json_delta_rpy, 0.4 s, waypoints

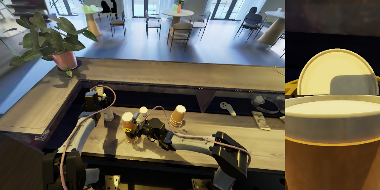R 264 158 201, 43 89 -17, 90 -44 0, 79. L 424 357 228, 89 10 -44, 11 -99 0, 61. Camera -80 76 811, 69 2 -73, 4 -100 1

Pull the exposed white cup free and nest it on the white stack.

{"right": {"position": {"x": 2.5, "y": 2.2, "z": 0.2}, "rotation": {"roll": 3.5, "pitch": -1.8, "yaw": -3.6}, "grip": 0.80}, "left": {"position": {"x": -1.3, "y": 3.8, "z": 1.9}, "rotation": {"roll": 0.1, "pitch": -0.8, "yaw": 0.6}, "grip": 0.60}}
